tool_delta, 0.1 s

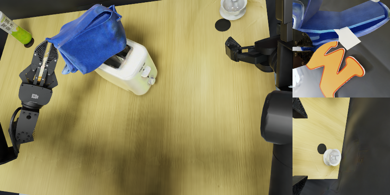R 148 498 318, -15 60 79, 98 2 18, 108. L -361 388 296, 46 -35 82, -68 -73 7, 9. Camera 712, -24 92 31, 97 25 0

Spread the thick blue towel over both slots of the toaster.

L485484497500501499491
